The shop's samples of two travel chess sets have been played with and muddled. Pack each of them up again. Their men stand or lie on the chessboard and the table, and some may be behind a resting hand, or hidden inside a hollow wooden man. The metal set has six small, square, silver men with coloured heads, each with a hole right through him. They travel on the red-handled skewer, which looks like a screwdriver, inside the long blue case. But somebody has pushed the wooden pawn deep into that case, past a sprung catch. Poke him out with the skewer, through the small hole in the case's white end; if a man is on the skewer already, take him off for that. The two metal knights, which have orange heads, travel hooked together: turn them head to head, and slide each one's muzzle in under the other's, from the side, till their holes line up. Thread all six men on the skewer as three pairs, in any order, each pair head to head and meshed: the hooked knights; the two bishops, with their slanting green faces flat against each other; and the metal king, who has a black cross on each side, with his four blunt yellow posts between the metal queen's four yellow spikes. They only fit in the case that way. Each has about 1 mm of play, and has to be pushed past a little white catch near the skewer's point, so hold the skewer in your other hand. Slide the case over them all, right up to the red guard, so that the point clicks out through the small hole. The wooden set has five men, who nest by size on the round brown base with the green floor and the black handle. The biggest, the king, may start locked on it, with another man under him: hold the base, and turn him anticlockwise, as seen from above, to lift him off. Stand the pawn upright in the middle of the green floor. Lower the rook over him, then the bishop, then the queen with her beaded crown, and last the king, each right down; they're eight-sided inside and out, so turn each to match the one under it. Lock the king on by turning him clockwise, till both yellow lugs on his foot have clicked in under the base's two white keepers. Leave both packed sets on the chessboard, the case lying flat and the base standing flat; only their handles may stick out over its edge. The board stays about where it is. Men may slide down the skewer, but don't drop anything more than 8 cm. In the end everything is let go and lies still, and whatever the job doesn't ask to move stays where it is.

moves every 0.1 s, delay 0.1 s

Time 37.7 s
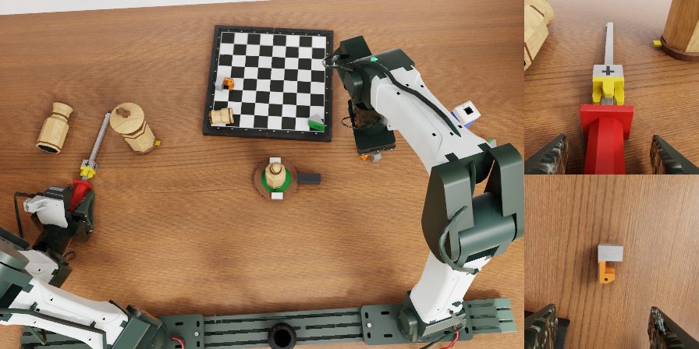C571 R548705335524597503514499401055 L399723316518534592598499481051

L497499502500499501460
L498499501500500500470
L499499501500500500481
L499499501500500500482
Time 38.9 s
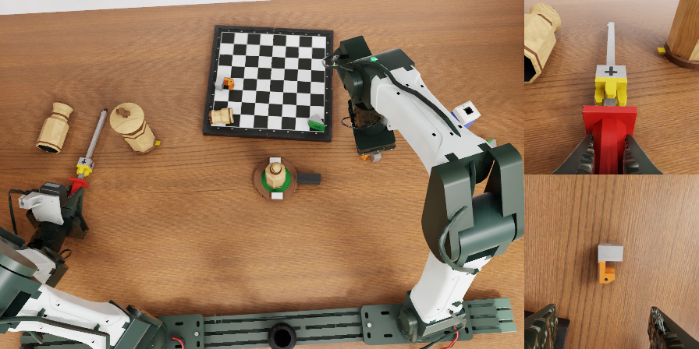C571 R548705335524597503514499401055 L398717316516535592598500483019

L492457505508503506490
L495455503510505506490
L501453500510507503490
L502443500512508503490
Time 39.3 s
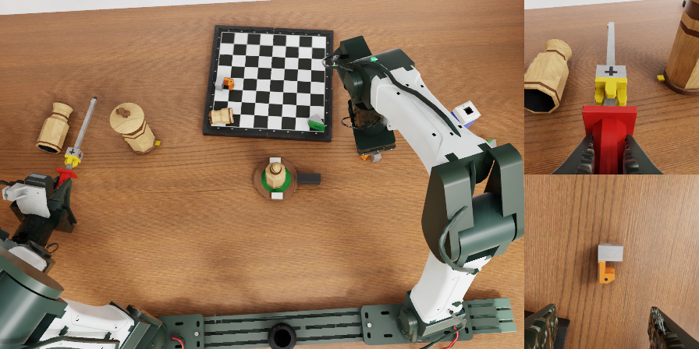C571 R548705335524597503514499401055 L397707318518533593598500481019

L499448501513507505490
L504449500513509505490
L510451500511510502490
L513444500513512503490
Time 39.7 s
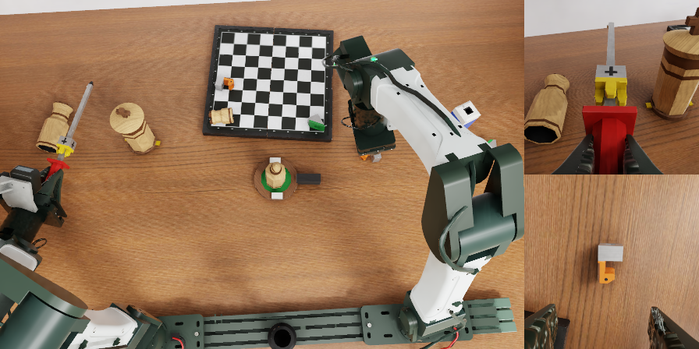C571 R548705335524597503514499401055 L398695318524527593597500475019

L509451501512510505490
L518457503512512506490
L528461506511514506490
L536458508511517506490
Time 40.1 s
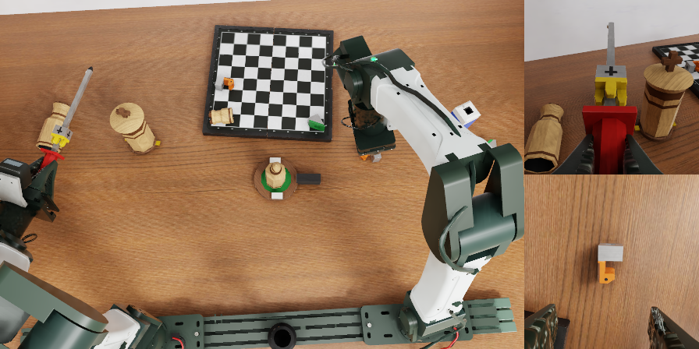C571 R548705335524597503514499401055 L401685320531521593595504468019

L528464506510514505490
L530471506509513506490
L536478507507514506490
L544479509507516507490
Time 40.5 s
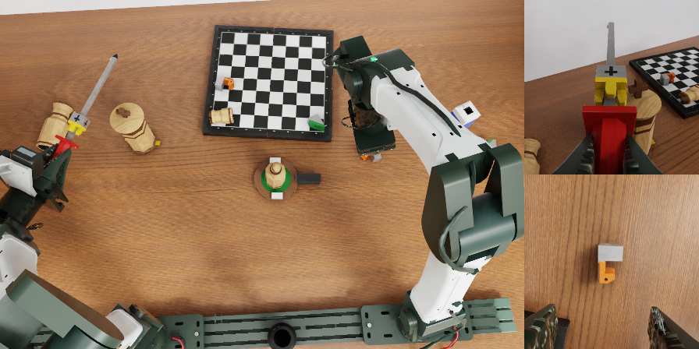C571 R548705335524597503514499401055 L412678323542518589589508456019

L533482506507512506490
L532487505506511507490
L536493506505511507490
L543497507505513507490
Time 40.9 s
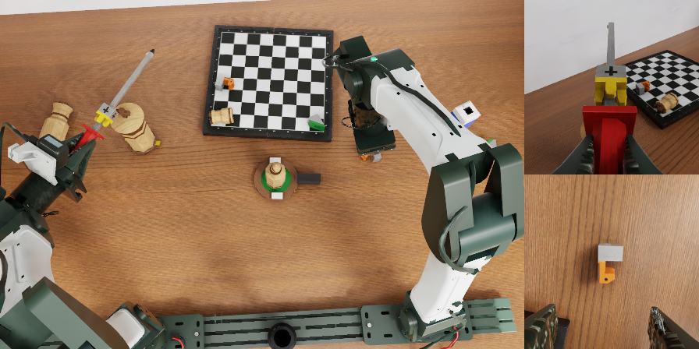C571 R548705335524597503514499401055 L424676326553518583582512444019

L531499504504509506490
R489492499501498503500 L531505500503508504490
R478484498502495506500 L534509499503509505490
R469477498503493509500 L542512499502511504490
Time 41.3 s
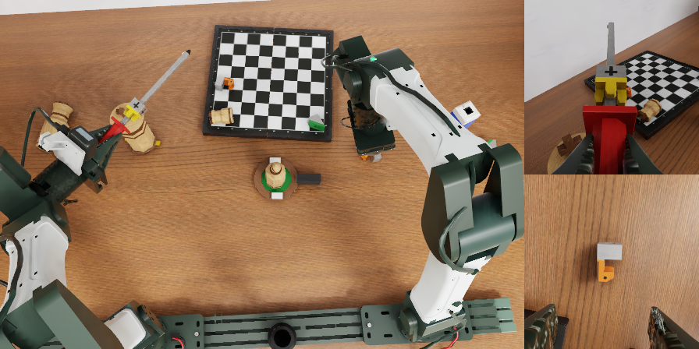C571 R546703334523597503516500401055 L435677329561519577575517436019

R474481499502495508500 L531509498502508504490
R473484498501494509500 L530513497502507504490
R469487497501493510500 L532518497503507504490
R463485496501492511500 L538523496502509503490
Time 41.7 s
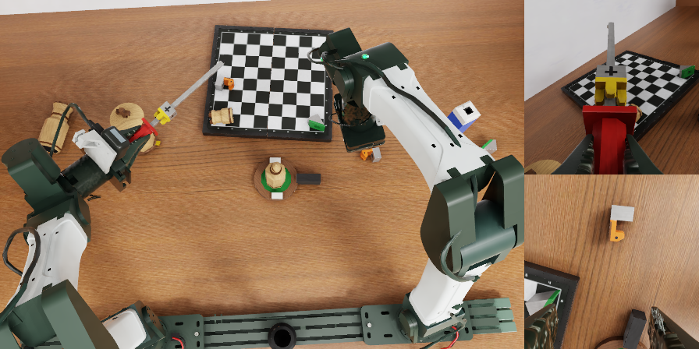C571 R537696334515599508522504403055 L446679329568519571567524429019

R470487496501494510500 L528522496499507501490
R469487496501493511500 L526525495498506501490
R467488496501492511500 L528526495500506503490
R460486496501491513500 L534531493500507503490
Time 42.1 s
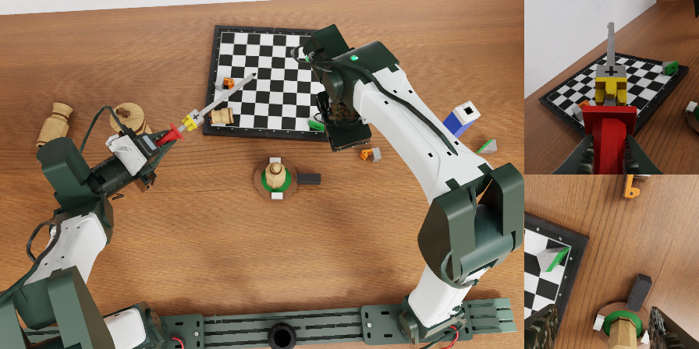C571 R527692334505599511529509405055 L457686329573521565559527424019

R469489496501493510500 L524525493499505502490
R468489496501493511500 L523526493499504502490
R465490496501492511500 L525527494501504503490
R459488497502491513500 L531533492500506503490
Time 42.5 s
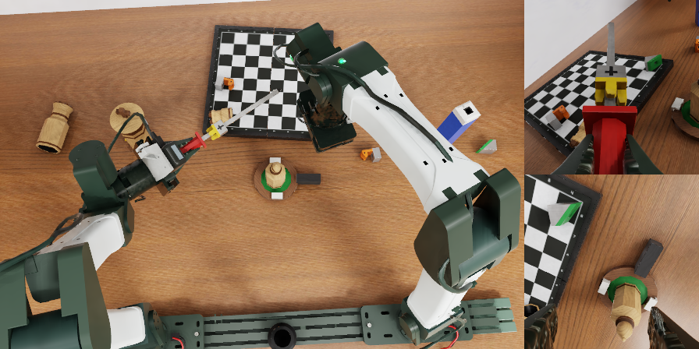C571 R517688332495599512535513407055 L466693329577522560553532421019

R467491498501493511500 L521528492498504502490
R466493497500492511500 L509517493
R461493497501491512500 L502507495
R456494496501490513500 L501503496
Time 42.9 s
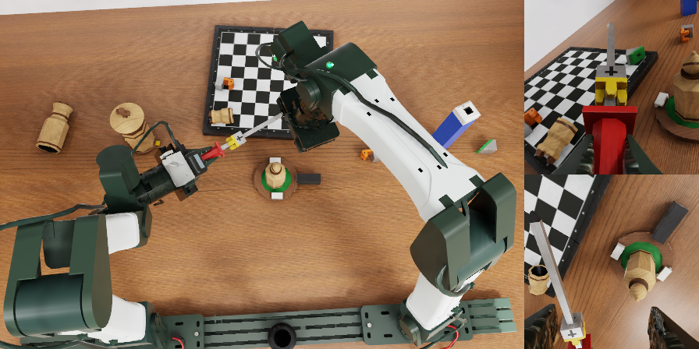C571 R507684332483597515541521411055 L471700328578524557549532419019

R456502495500490513500 L501503495
R460508496499491512500 L501503494
R465512496498491510500 L501502494
R471517494496492507500 L501502495
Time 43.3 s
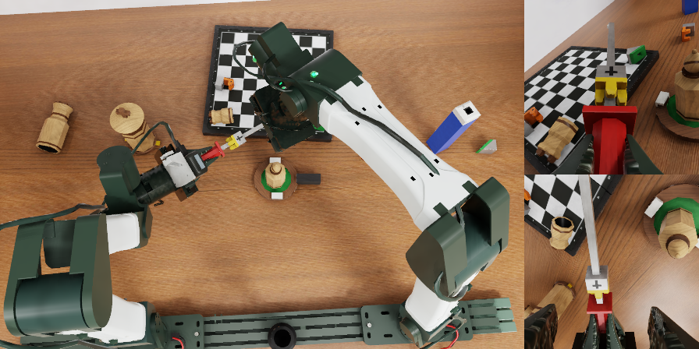C571 R494681332468593519546532417055 L471700327578524557550531419020

R481519495495494503500 L501500497
R487525496495496501500
R491526499496498500500
R492528498495498500500
